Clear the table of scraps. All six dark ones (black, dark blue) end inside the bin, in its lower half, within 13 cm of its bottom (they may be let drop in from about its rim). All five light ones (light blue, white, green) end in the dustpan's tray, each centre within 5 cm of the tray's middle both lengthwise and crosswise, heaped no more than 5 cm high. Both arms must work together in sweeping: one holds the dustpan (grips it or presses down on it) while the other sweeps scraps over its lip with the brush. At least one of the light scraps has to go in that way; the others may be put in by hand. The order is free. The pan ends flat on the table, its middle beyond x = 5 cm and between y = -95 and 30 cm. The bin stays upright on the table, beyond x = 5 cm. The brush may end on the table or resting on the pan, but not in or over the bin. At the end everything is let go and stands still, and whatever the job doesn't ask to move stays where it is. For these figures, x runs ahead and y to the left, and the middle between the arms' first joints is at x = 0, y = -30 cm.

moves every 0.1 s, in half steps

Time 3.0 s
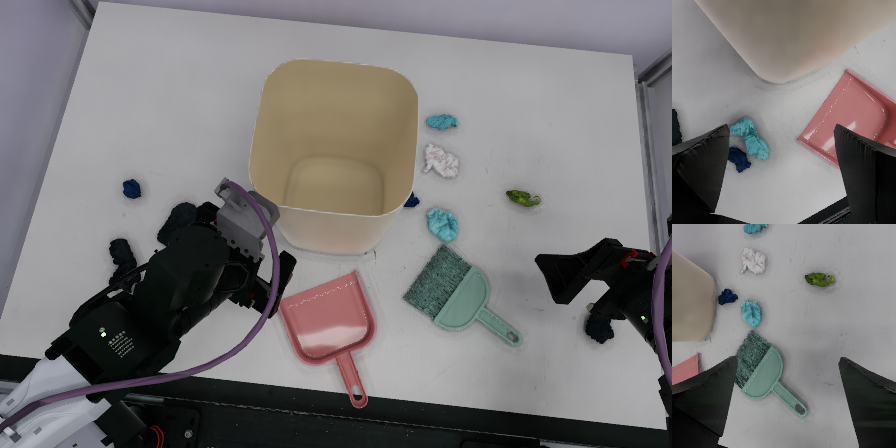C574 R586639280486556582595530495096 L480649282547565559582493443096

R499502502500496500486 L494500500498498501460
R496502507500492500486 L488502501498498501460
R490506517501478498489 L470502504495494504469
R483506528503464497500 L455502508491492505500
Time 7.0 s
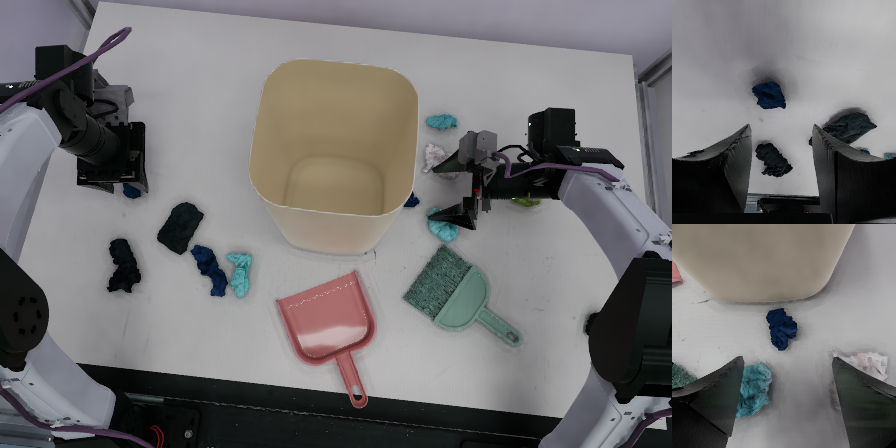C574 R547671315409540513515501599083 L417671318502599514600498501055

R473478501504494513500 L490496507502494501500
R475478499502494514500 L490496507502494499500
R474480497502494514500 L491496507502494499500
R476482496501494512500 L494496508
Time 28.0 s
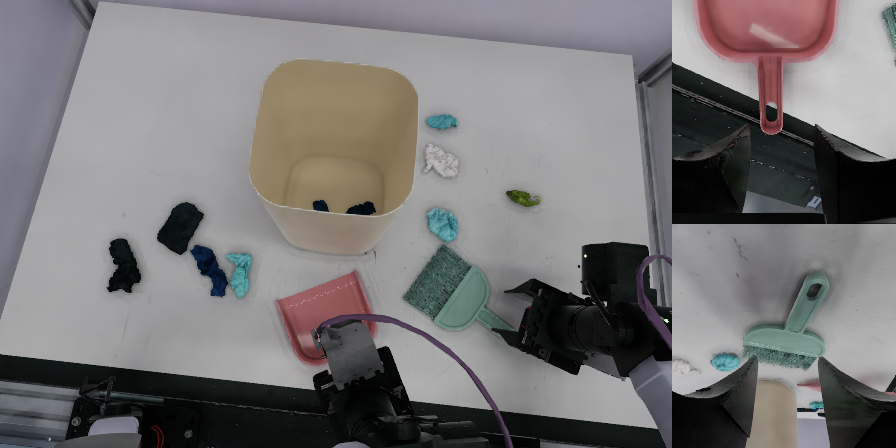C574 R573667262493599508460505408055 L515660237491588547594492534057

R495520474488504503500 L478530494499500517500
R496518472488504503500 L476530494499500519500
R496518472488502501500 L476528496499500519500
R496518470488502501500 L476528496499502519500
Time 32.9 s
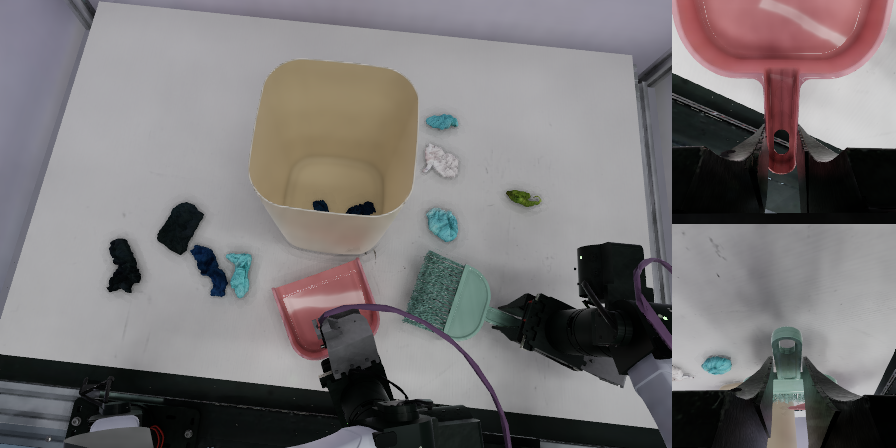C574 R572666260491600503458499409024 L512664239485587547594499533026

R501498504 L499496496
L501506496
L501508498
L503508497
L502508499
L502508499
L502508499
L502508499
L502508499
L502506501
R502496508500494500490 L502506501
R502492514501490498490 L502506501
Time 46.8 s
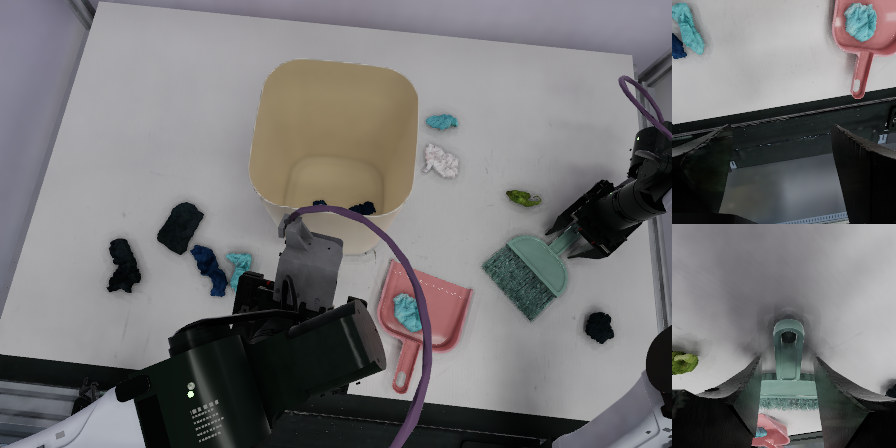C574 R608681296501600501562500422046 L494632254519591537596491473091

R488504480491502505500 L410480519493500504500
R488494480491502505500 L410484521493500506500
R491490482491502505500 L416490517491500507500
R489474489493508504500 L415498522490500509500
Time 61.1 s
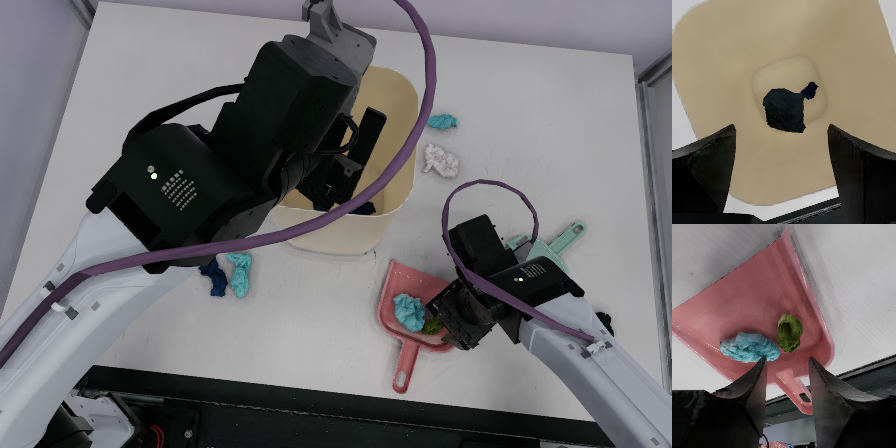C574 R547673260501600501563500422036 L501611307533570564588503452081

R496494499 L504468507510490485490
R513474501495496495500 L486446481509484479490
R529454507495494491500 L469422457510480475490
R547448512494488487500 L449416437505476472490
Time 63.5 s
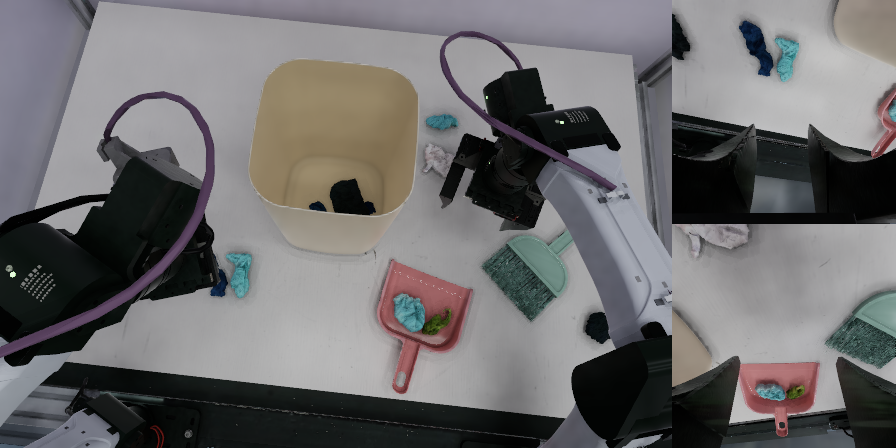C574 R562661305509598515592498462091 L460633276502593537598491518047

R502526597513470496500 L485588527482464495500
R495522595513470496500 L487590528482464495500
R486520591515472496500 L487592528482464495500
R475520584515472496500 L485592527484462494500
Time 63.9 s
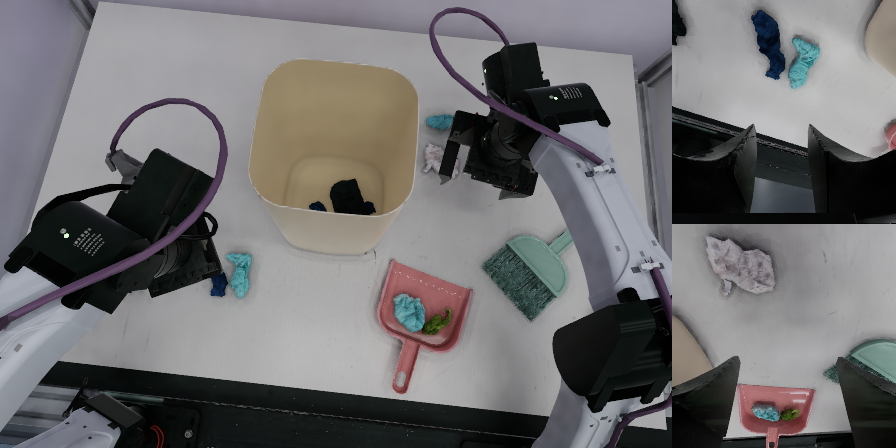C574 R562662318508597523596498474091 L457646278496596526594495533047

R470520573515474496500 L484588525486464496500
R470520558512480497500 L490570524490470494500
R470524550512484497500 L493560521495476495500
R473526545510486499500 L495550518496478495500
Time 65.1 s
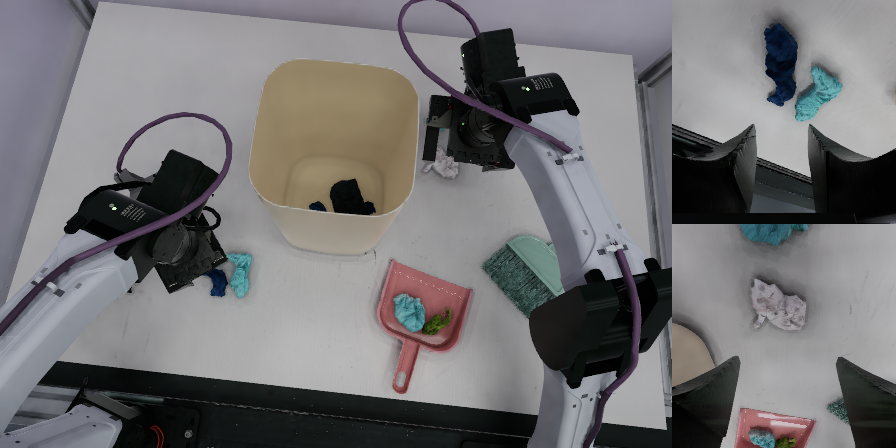C574 R557664328505594533599499488091 L454664281492599515587499550047

R486534523 L491532507498488499500
R486534518 L491526507499490498500
R487536514 L493520504499490498500
R489536511 L493514506499490498500
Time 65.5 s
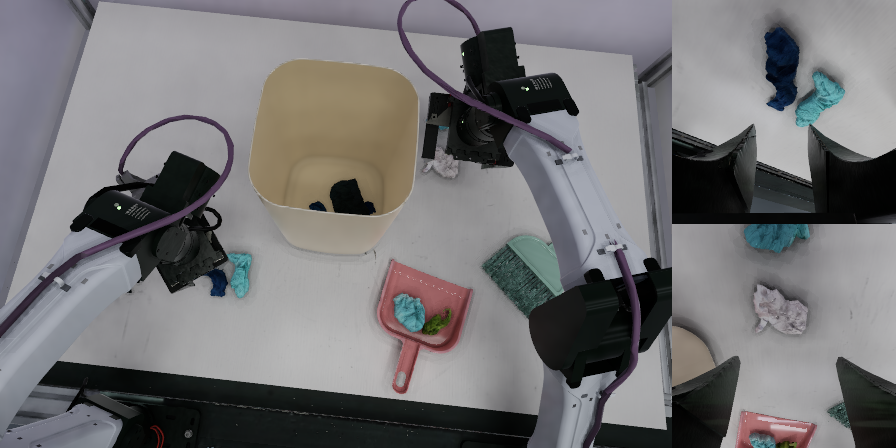C574 R556664329505594534599499488091 L453665281492599515586499550047

R489534511 L495514504499492498500
R488534510 L495514504499492498500
R488534510 L495514504499492498500
R490532509 L494512502498492499500
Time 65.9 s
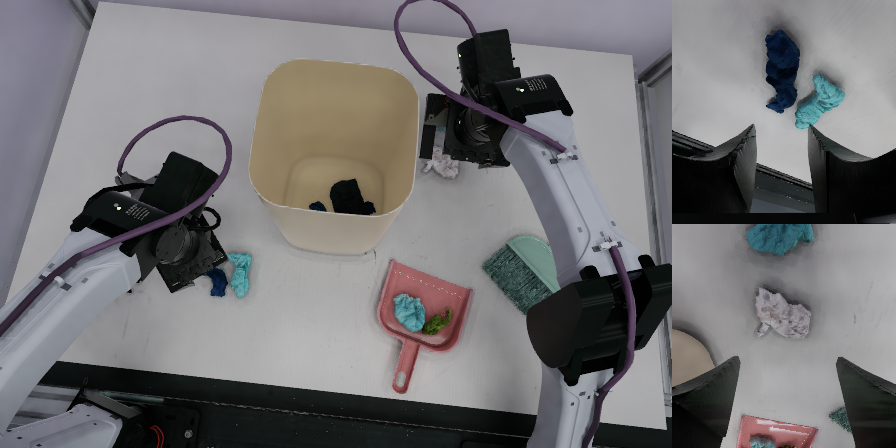C574 R555667330505594534599499489091 L453666281492599515586499552047

R493522506 L496508501498494499500
R499508504 L498504501
R501496502
R502494501
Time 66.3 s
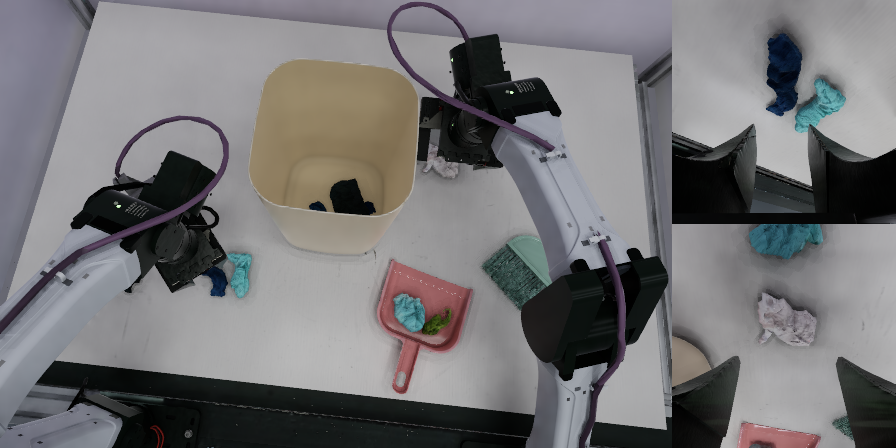C574 R554669331504594534599499489091 L453667281493599514584499554047

R502494499
R502494499
R502494499
R502494499
R502494499
R502494499
R502494499
R502494499
R502494499
R502494499
R502494499
R502494499
R502494499
R502494499
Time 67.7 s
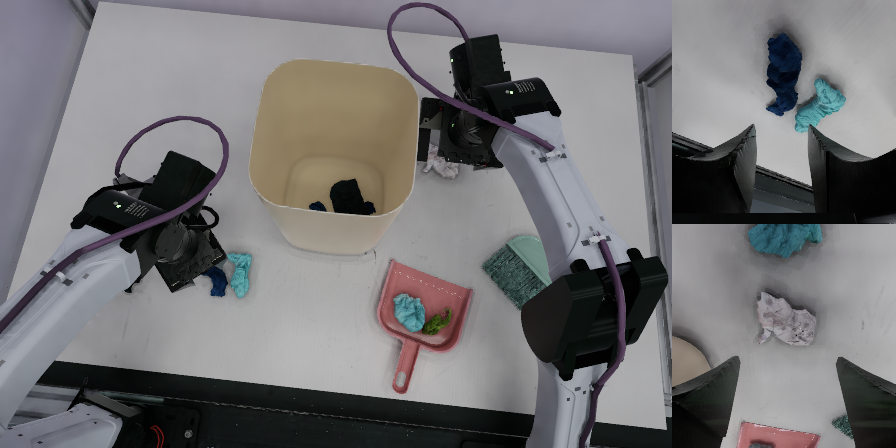C574 R555669330505594533599499489091 L453667281493599514584499554047

R501494502
R501494502
R501518510 L496518507
R500542521 L494538516
R500558523 L493552519
R501572525 L496556522
R501580518 L502546520506502498500
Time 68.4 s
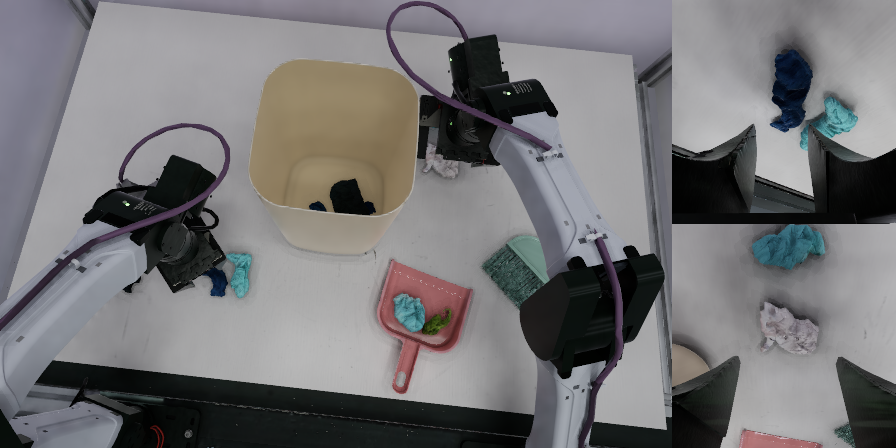C574 R554671333504593536599500489091 L451674282491599511583501555047

R503582512 L504534522508504498500
R504576507496500499495 L506526521508504498500
R505566505498500499495 L505520519506504498500
R505558503498500499490 L504520515506502498495
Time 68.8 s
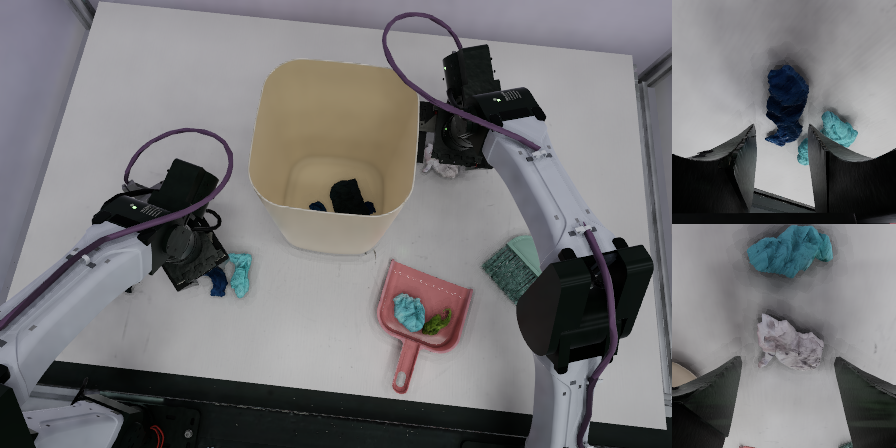C574 R554677333504594535599499489086 L451678283492599513584500555046

R505552503498500499490 L503520512504502499495
R505542505498500499490 L503518510504502499490
R503540503498500499490 L503516510502502499490
R504540501496500499490 L503512510502502499490
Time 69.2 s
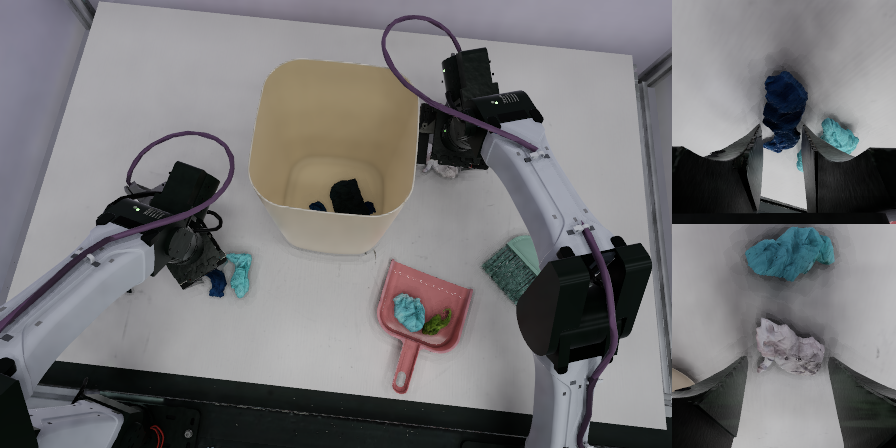C574 R554678334504593536599499489073 L451680283492599513584499555034

R504540499496502499490 L502510508502502499490
R504540499494500500490 L502510506502502501490
R505538496494500500490 L500510506502502501495
R505530496496500499490 L500510506502502501495
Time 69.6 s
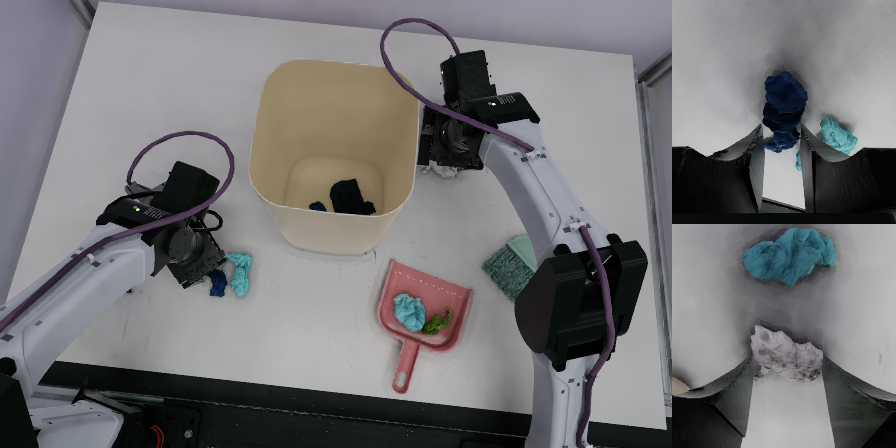C574 R554680334505593536599499489061 L451680284493599513584499555033

R501524496496500501490 L500510506502502501495
R498508494496500501495 L502492506502502501505
R498492492496500501495 L501474504
R497462490496500501495 L501436502
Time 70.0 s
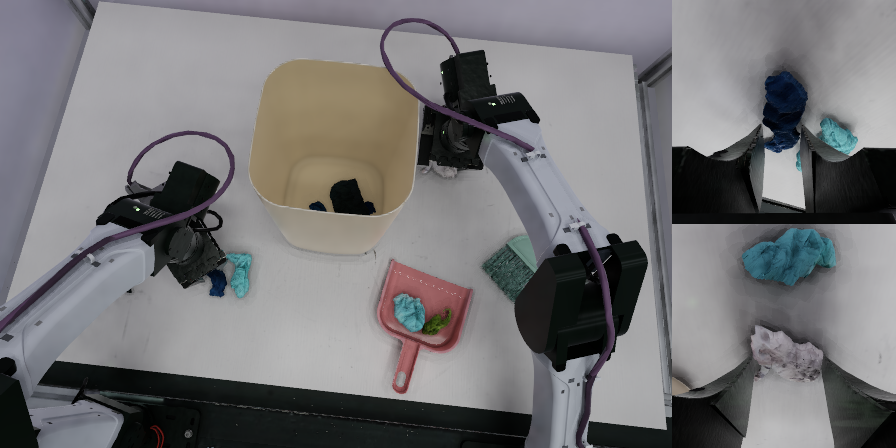C574 R554680334505593535599499489061 L451679284493599513584499554033

R499432488496500501505 L502400501
R499402488 L502366501
R499380488 L503350495
R500406485 L498386484
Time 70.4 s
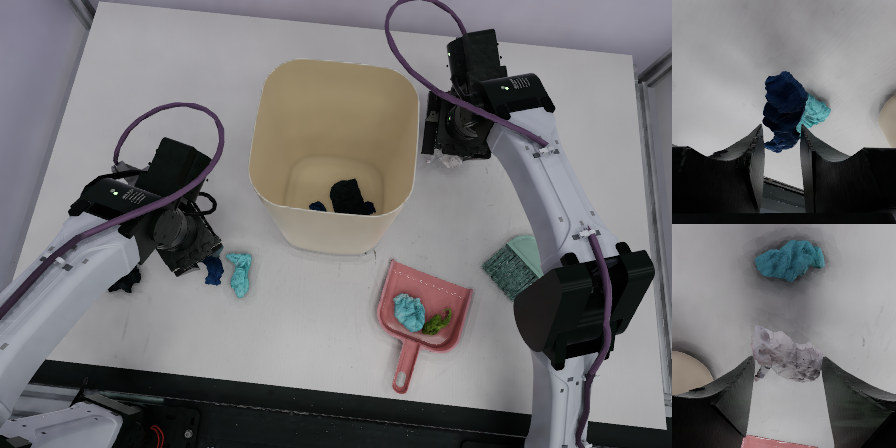C574 R554668336505593537599499489061 L453665287494598517584496554033

R502448479494500500500 L493430475495500504500
R503484474489500499500 L491466469491500505500
R502492477490500501500 L494476477493500504500
R501486487 L498476486
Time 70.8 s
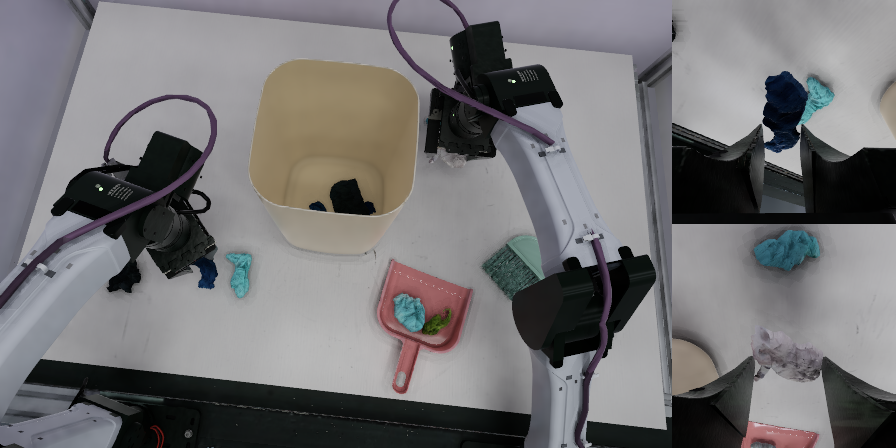C574 R555667333505594533599498489061 L452661284493599514584499554033

R500478494 L500476492
R498476499 L501476496
R498482499 L499480498
R497488497 L500486500
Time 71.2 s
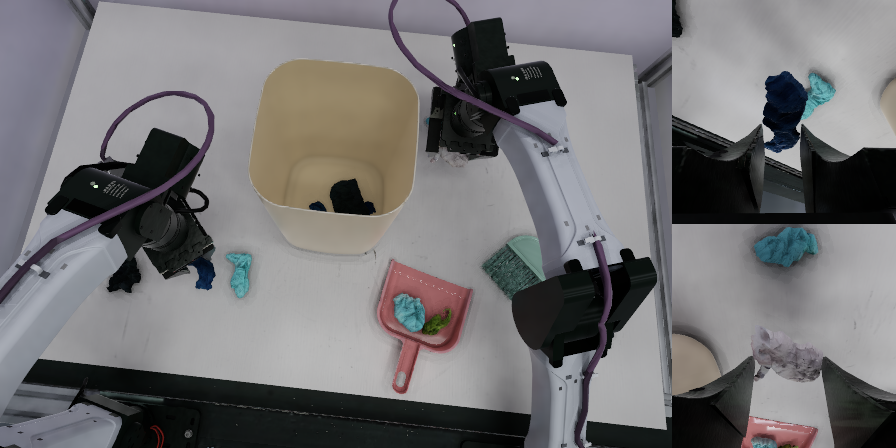C574 R555665333505594533599498490061 L451659284492599513584499554033

R496494499 L500492500
R496494499
R498494501
R499494502 L503502503
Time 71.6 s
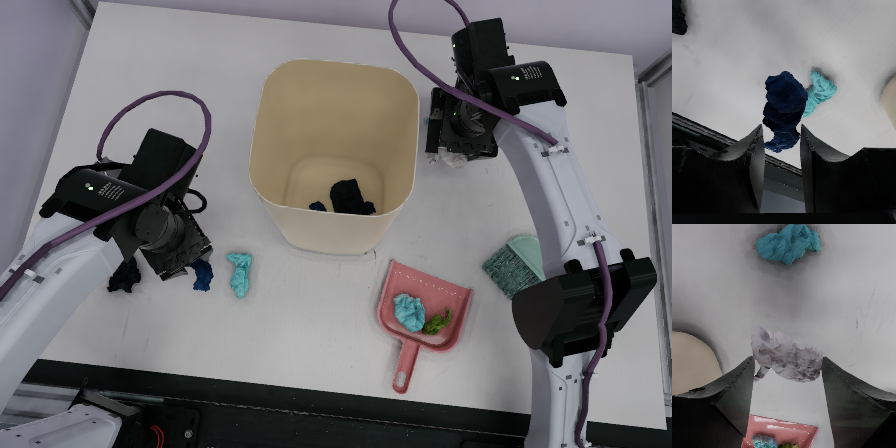C574 R554665332505594533599499490061 L451658283492599513584499554033

R501494502 L503502503
R501494502 L503502503
R501494502 L503502503
R499494502 L503502503
R498494501 L503502503
R501494502
R501494502
R503492495502498499500 L504490505504502499500
R501490489500494500500 L506480507506504500500
R507486471498484501500 L511452511513508503500
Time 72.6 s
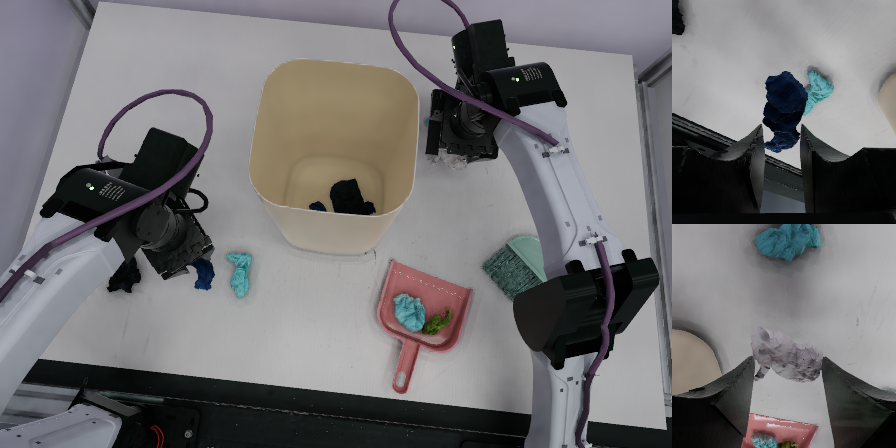C574 R554665331504595532600499491061 L452657284492599515584498554033

R509480458496474501500 L516426514519510503500
R508480460496472501500 L511430509518510503500
R506478463501470502500 L507422504518510503500
R506482461501466502500 L504424499516510506500
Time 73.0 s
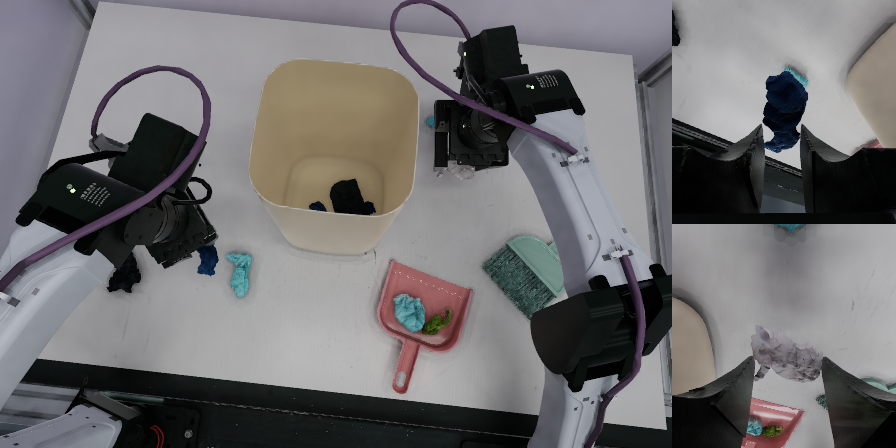C574 R556662324501595530600499502061 L456646288494596527587492549033

R506492448496462501500 L508416500518512505500
R508490446499460502500 L511410501522514506500
R508490446501458504500 L509406502524514506500
R509492442501458504500 L507408502524514506500
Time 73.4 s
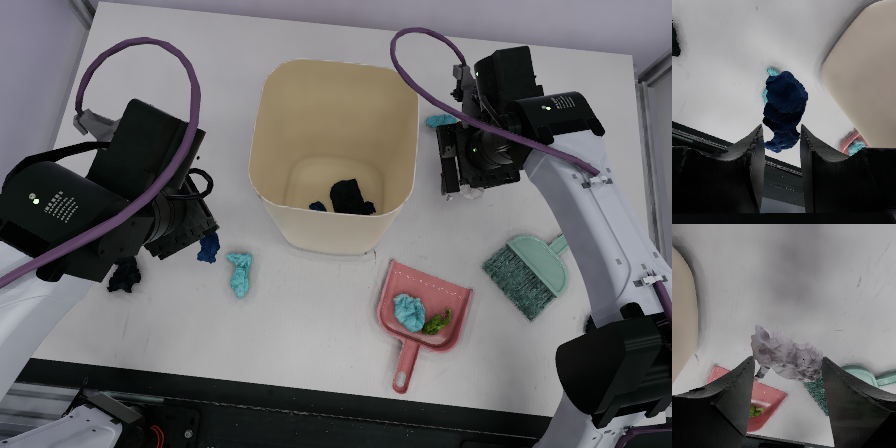C574 R557660314495596527598500518061 L460632290496591540589485543031

R507490442502458506500 L507410502526514505500
R504492441504458505500 L507412504526514505505
R505496436502458506500 L509412504526514505500
R505500430502458506500 L512410507529514507505
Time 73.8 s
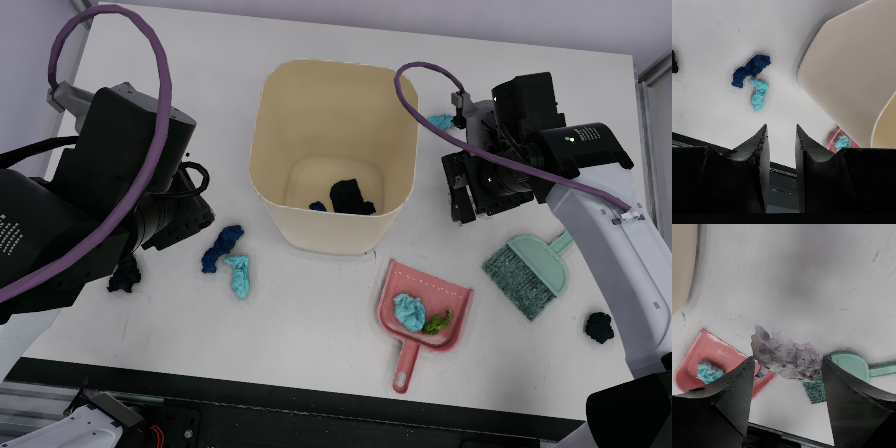C574 R559658304489596525594502535061 L463617291500584554591478535024

R500500500500500500500 L500500500500500500505
R500500500500500500500 L500500500500500500500
R498504515 L494520500494498502505
R503522495493502498500 L499504502498500499505
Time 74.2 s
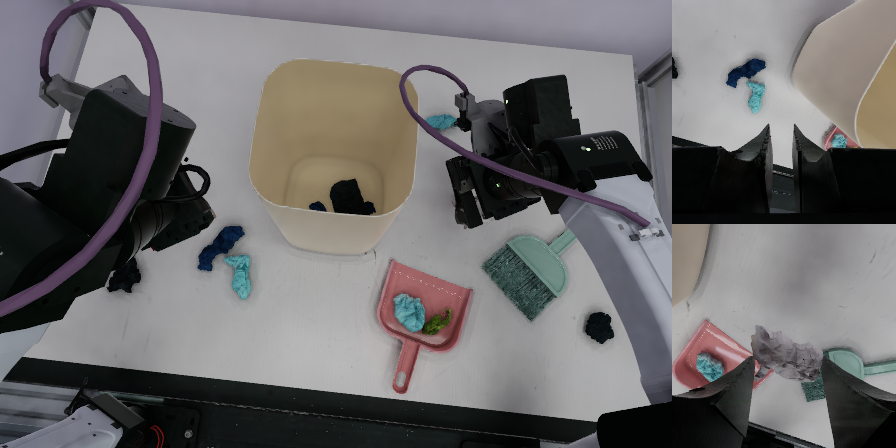C574 R559654304486595529593502538061 L464615291501583556592477532018

R504524491491502498500 L501502504
R504524491491502498500 L499502504498500499505
R506524490491502498500 L499502504498500499505
R504524491491502498500 L499504504
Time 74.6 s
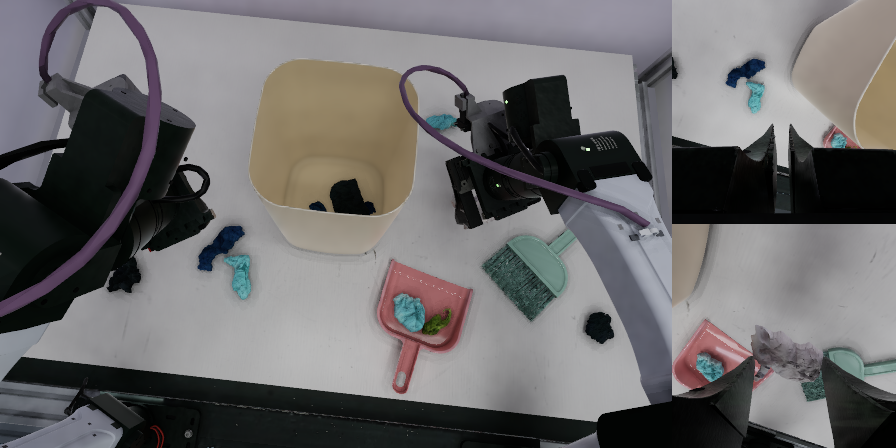C574 R559655303486595528593502538061 L464615291501583556592477532011

R502522491493502498500 L499504504498500499505
R502520493493502498500 L499506502
R503516495495502497500 L499504502498500501505
R502512499 L501504502498500501505
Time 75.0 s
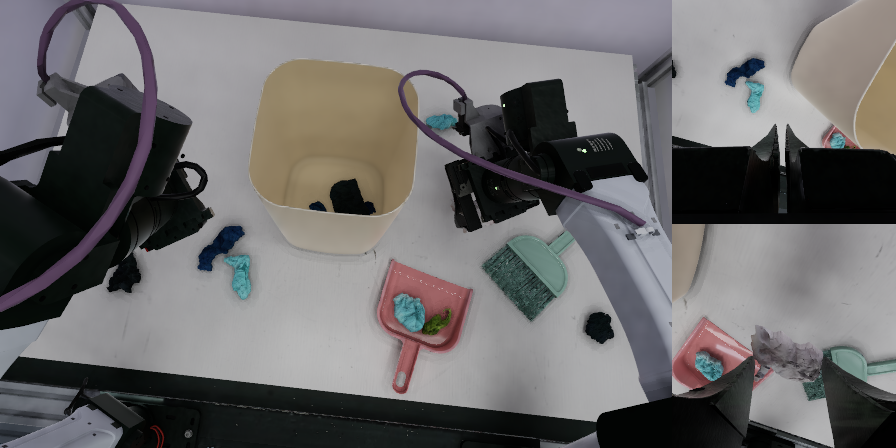C574 R559656302487596527593502538061 L464615291501583556592476533006

R500510500 L501504502
R500506500 L501502502501500502505
L500498500502500501505
hold
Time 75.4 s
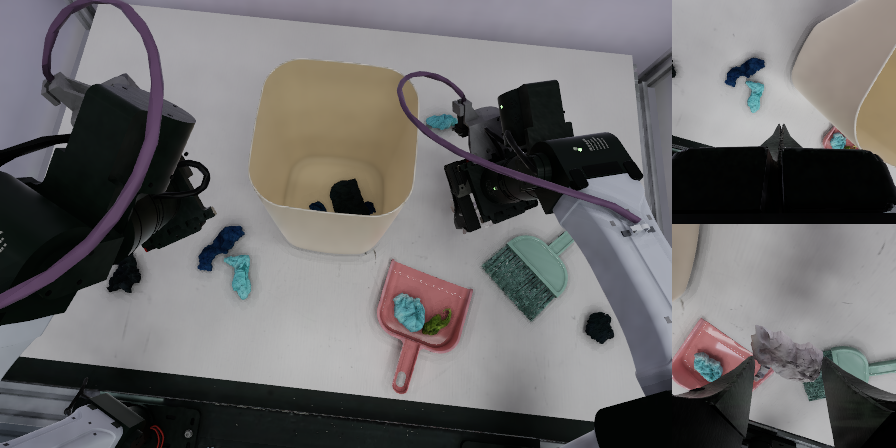C574 R560657302488596525593502537061 L465616291501584555592477533000

L500498500502500499505
hold
R496500493 L500498500502500499540
R493504483500504500500 L500498500502500499540
R484508457500510500500 L498500499502502501539
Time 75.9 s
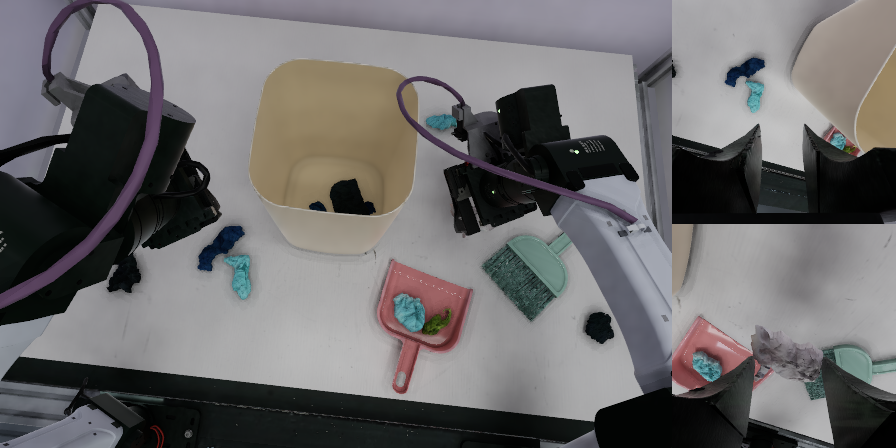C574 R560660300489597523594503535061 L465616291501584555592477533039

R472504437504514499500 L498502499502502501510
R469486448510512499500 L498502499502502501506
R460476453519512501500 L496504499502506501500
R461478457523516502500 L494508500502508501500
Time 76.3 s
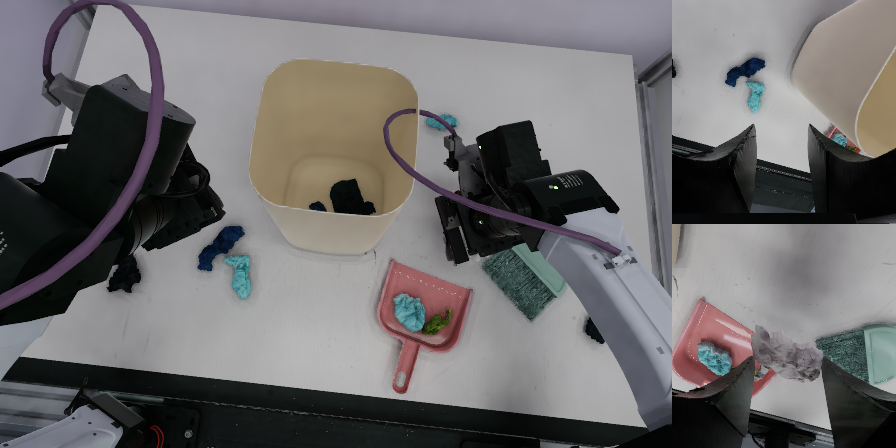C574 R557664289492598521596502529061 L464616291501583555592477532047

R463494442521518500500 L493510498502510501500
R463498434519520501500 L491514498504514501500
R462496438521520502500 L492516500504516501500
R468492451521520502500 L494516502504518501500
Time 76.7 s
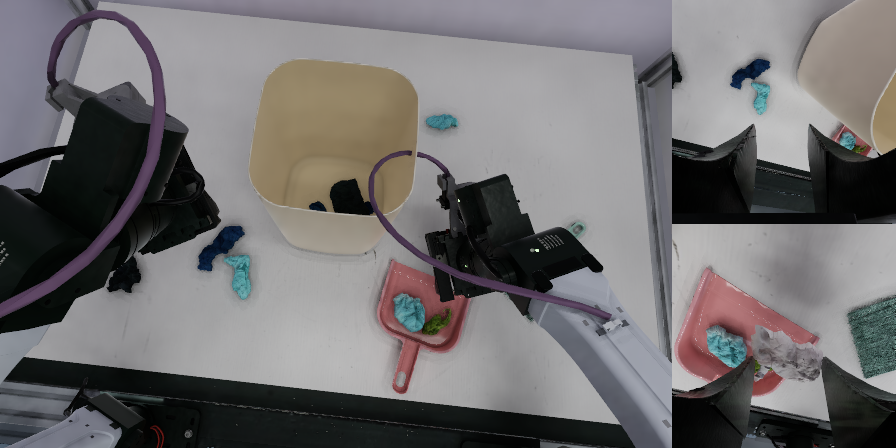C574 R553667275495597524597499522061 L463618291502583555594479528047

R471498454522520504500 L495520504505522503500
R472508458522518504500 L495528505507528502500
R479520470518514505500 L495538504507532504500
R483526484516512504500 L495540505509534504500
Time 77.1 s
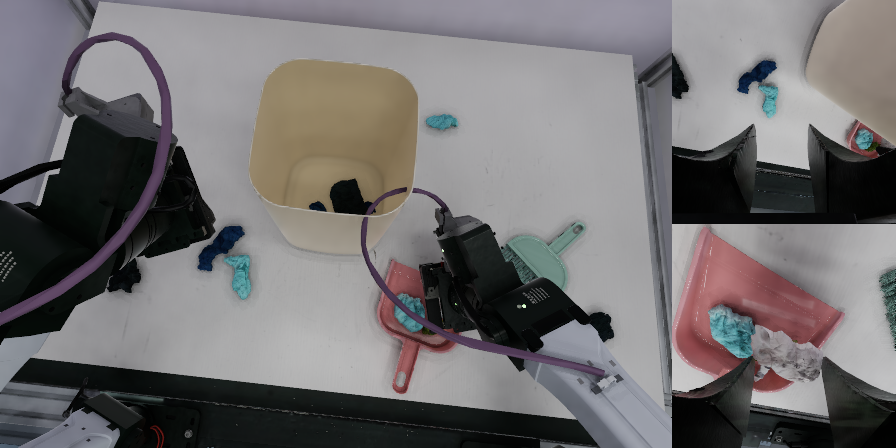C574 R550671266497596528599498515061 L460624290505583555597482518047

R486516508516508504500 L501538510511536503500
R488510516516504504500 L502540514511536501500
R486496518514502504514 L502542516511538501500
R488490518513500503514 L502544516513538501500
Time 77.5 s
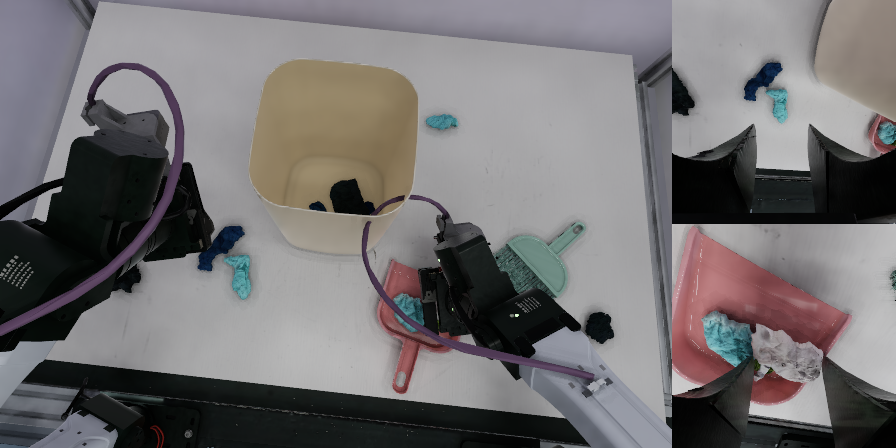C574 R550674265497595530599499512068 L459631290511583555599484504047

R490488515511498503512 L502544516513538503500
R491488511509498502500 L504544515515538502500
R493476510509498502500 L505542517515538500500
R494464510506498500500 L505544517515538500500
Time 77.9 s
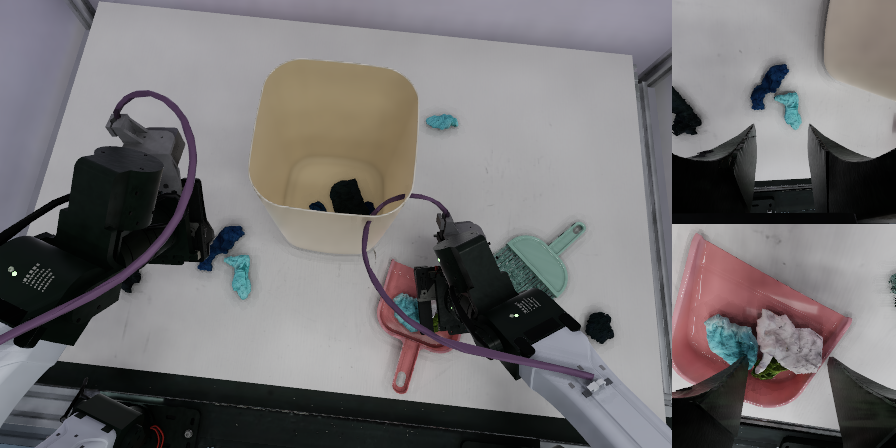C574 R550674266497595531599499512074 L457640290517582555599487489047

R513444509502500501500 L505542517515540500500
R531424508500502500500 L505542517515540502500
R558426507494506502500 L506534515515538500500
R581440498490506501500 L508528514515534500500
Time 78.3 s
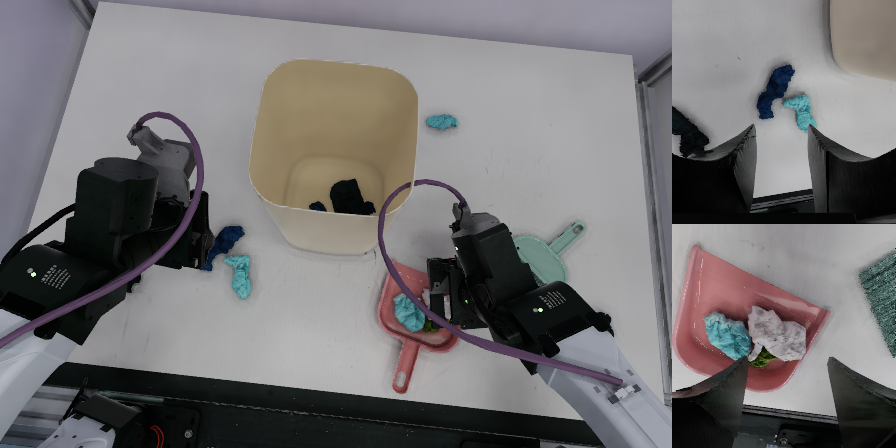C574 R555667268499595531600499506074 L455648291523581554596490475047

R586458487484504502500 L510522512514530498500
R585470478480500502500 L509520510514530498500
R581470479480496503500 L507522509512528499500
R583470483482494503500 L507522509513528501500
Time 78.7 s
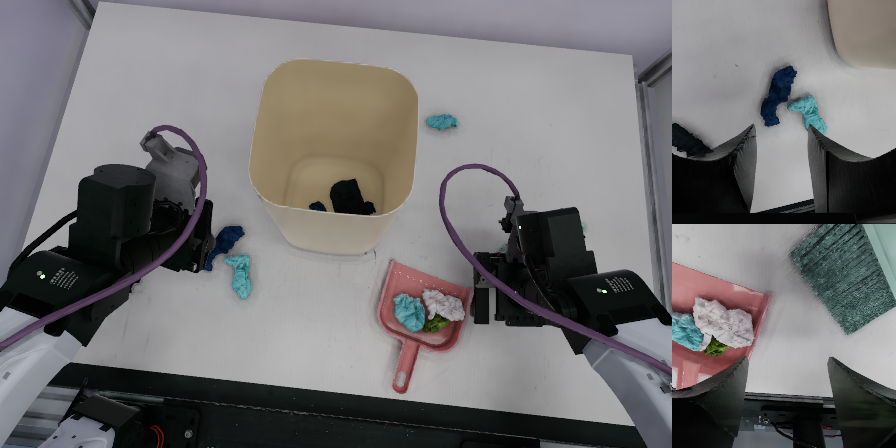C574 R570665266502598522600498498074 L455652291527580554593492464047

R554474487488490503500 L508514508510522499500
R554482487486490502500 L510516507510522499500
R560488485484490502500 L508518508510522499500
R575488485482494503500 L505526505508524500500
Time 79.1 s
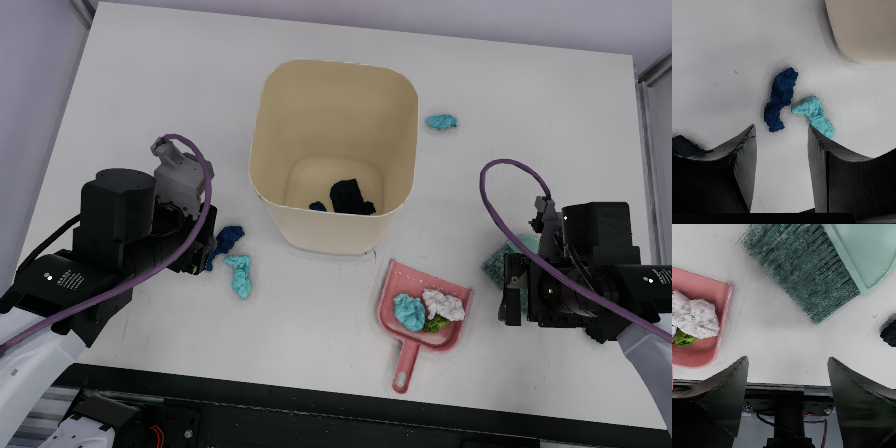C574 R581663264503599515600497496074 L455655291530579553590495456047

R559488490487494504500 L505522505506520498500
R559490488487492506500 L507520504506520498500
R559492488487492506500 L510522506508522498500
R577494487487494506500 L509530504506522498500
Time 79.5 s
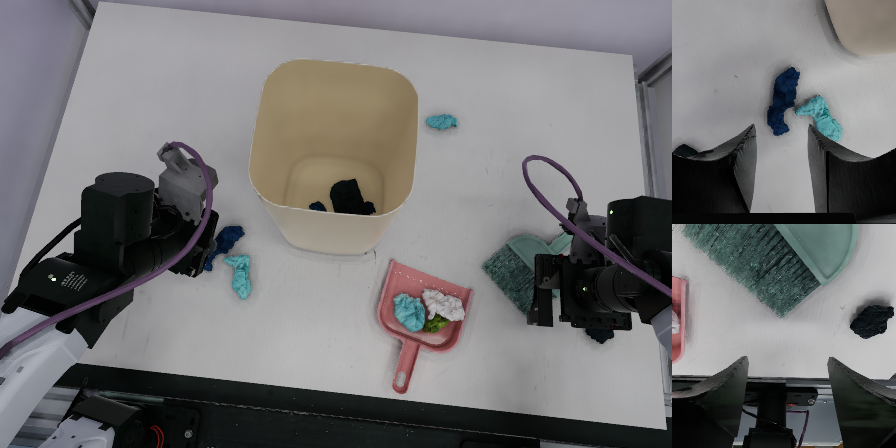C574 R592664262503600508600497493074 L454657291533578553587498450047

R559494490491494505500 L509528502504518499500
R559492488491494505500 L510526506504518499500
R559492488493494504500 L510526507504518499500
R568492490493496504500 L510530506503518497500
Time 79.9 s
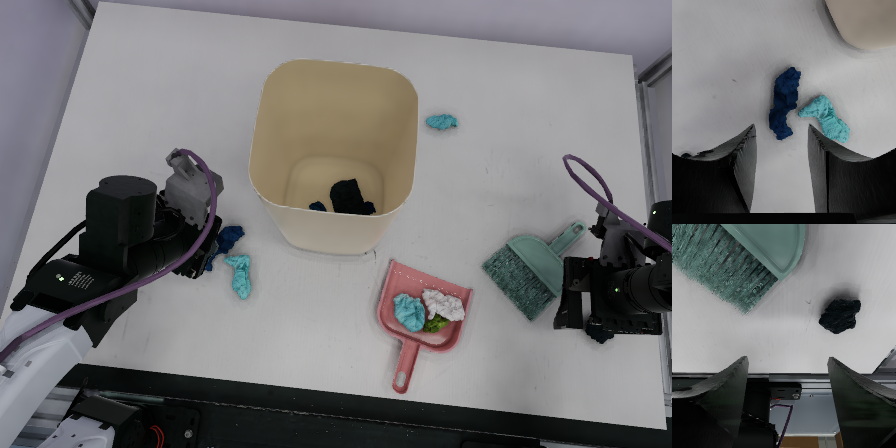C574 R602665260503600504599497490074 L454660292535578552584500445047

R561494489493496504500 L509530504501514498500
R547498491495494504500 L509526504503512497500
R534500495497492503500 L512522505503512495500
R529504494499492502500 L512520505503510495500
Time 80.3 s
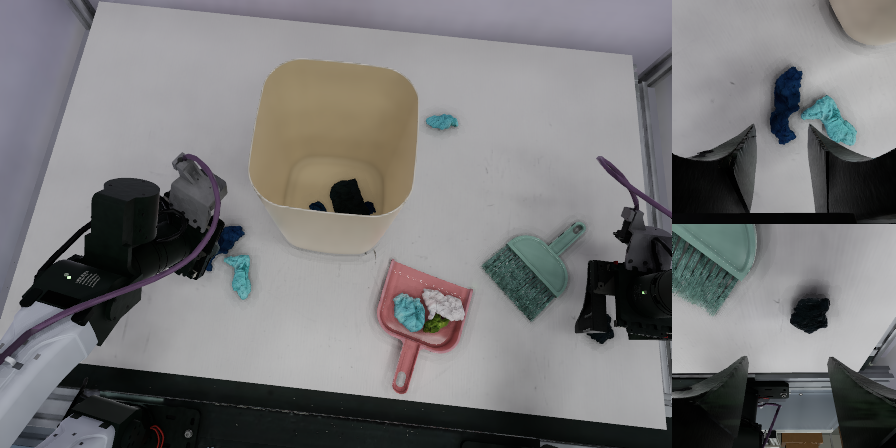C574 R610666258502600501599498488074 L454663292536578552582501442047

R528504496499494502500 L511520503501510496500
R525502499499494502500 L511518501501508496500
R521502500499494502500 L511516501501508496500
R518506503501494502500 L510516499501508496500
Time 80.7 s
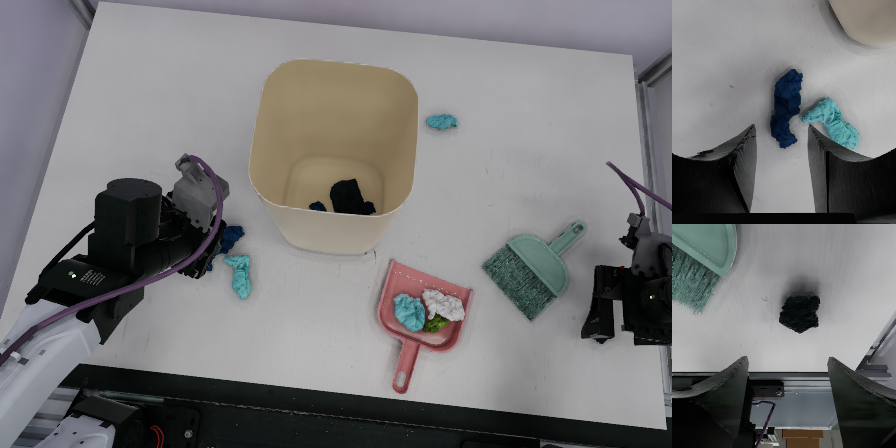C574 R613668256501600499599499487074 L455664293536578552581501442047

R516506506502494501500 L510518499499508496500
R512510507504494501500 L510518499499508496500
R508508506502494501500 L510518499498506494500
R505508503501494502500 L510514497498506494500
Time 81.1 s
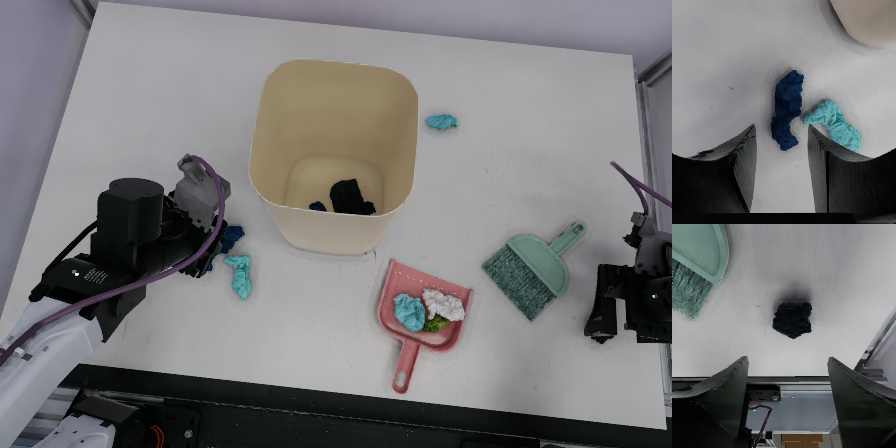C574 R614668257502600501599498487074 L455665293536578552581502441047

R502506499499494502500 L510512497498506494500
R501504498499494502500 L510510497498506494500
R499504496499494502500 L510510497498506494500
R499504496499494502500 L507510496499506496500
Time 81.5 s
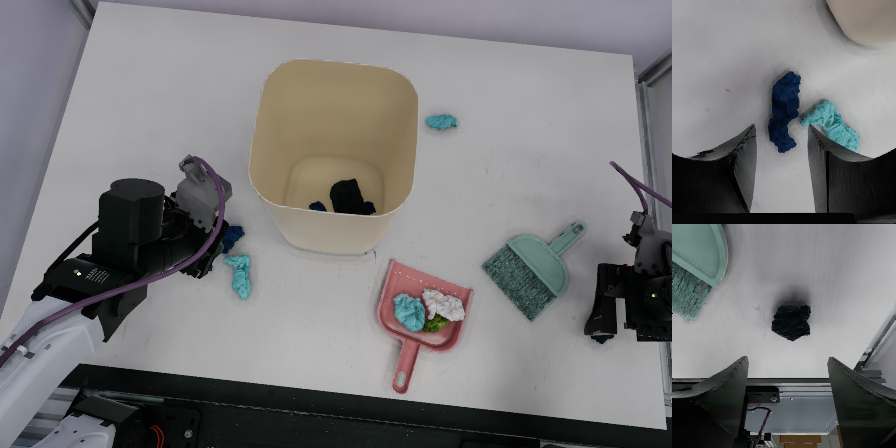C574 R615669258502600501599498488074 L456666293538577551580500440047

R499504496499496502500 L505506496
R499502496
hold
hold
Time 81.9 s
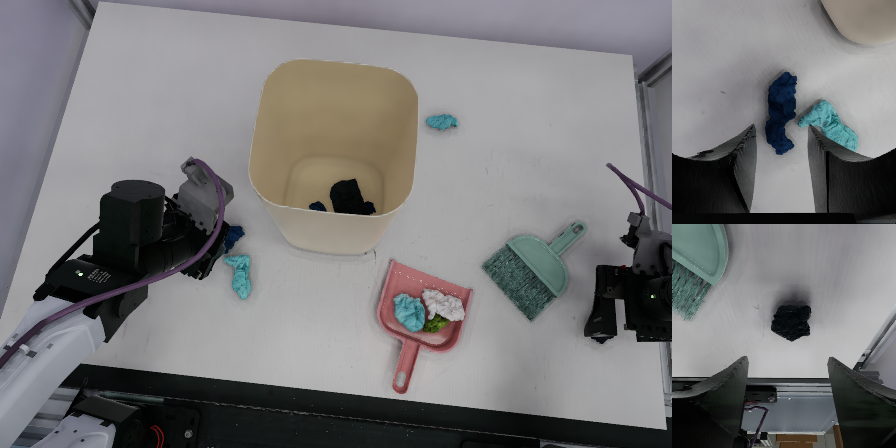C574 R615669257502600501599498490074 L456666293540577550579499439047

hold
hold
R499526498 L502520506
R503552497 L505538511
R504562499 L508550514
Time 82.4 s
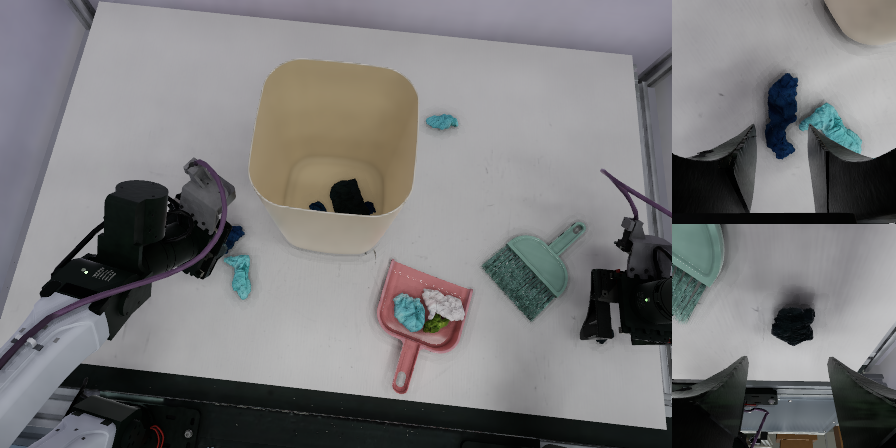C574 R614673255500600498599500490074 L456670293539578549579499439047

R506560507 L511548516
R509538516506500498500 L512532520
R510526520507500496500 L514520521508498498500
R509518518507500496495 L512514520506498498500
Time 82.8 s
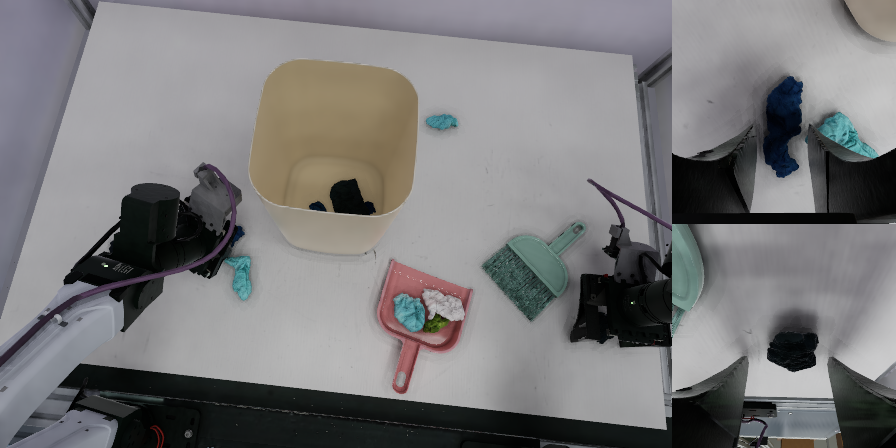C574 R615680255500600498599500489074 L457677294539578549579499439047

R506518513506500498495 L511512516
R504516507504500499490 L509510510504498499495
R504512507504500499490 L508510506504498499495
R500512508504498499490 L507510502502498499490
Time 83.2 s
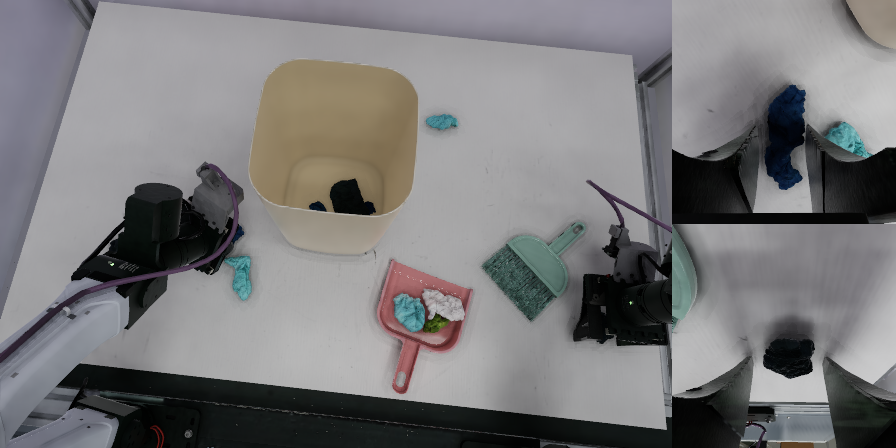C574 R615681256501600499599499489063 L457678296540577550579499438042

R500512508504500501490 L506512500500498500490
R500512506504500501490 L505512496498498501490
R500512506502500501490 L503514495497498503490
R498512507502500501490 L502514491497498503490
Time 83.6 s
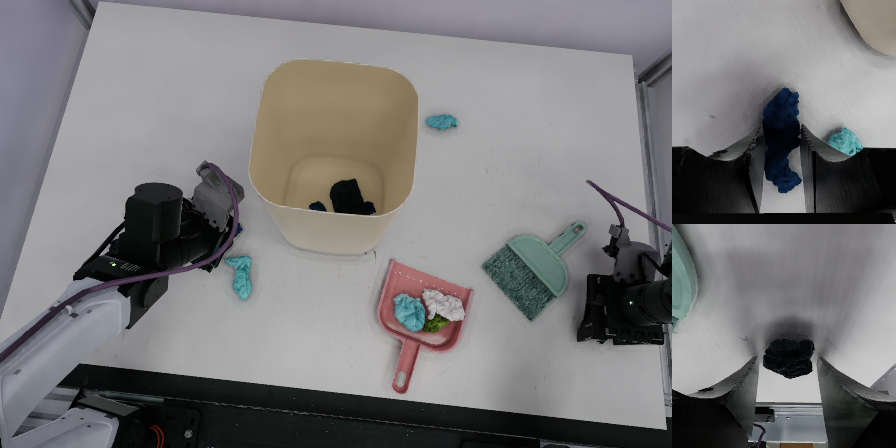C574 R615681256501600499599499490051 L458678297541575552579500438033

R498510507502500501490 L501514489495498504495
R498510509502500501490 L501514489495498504495
R500510506502500501490 L501514487495498504495
R500492506502500501490 L498496486495498504505
